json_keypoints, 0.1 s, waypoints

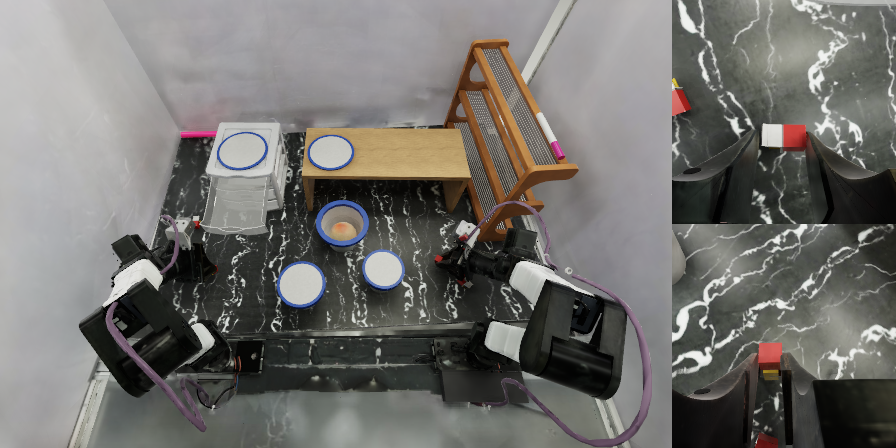R 231 -252 52, 50 73 -46, 83 -55 4, 17. L 222 370 49, 64 -31 -70, -20 -95 24, 34. Camera -122 11 846, 51 2 -86, 0 -100 -2
{"right": {"points": [170.8, -340.1, 106.8, 215.8, -242.2, 50.8, 246.9, -262.7, 52.3]}, "left": {"points": [145.5, 407.7, 133.4, 216.4, 344.5, 55.2, 227.3, 395.6, 42.3]}}

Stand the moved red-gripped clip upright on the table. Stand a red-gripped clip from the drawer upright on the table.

{"right": {"points": [180.8, -332.8, 85.3, 235.6, -232.0, 48.8, 252.7, -243.1, 49.4]}, "left": {"points": [148.1, 418.6, 124.7, 238.7, 372.1, 60.5, 246.3, 390.6, 61.0]}}
